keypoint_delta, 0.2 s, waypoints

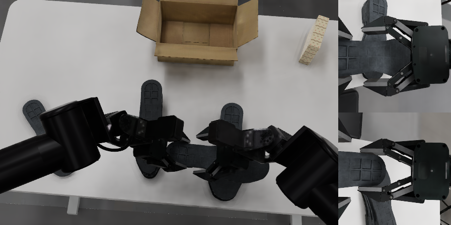R 69 944 257, -71 70 7, 10 0 99, 79. L 29 945 262, 70 71 -9, -15 2 -99, 55. Camera 1094, 0 93 36, 100 0 0

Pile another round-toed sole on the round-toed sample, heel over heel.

R500503499500499506500499497 L500500500504500527496501472
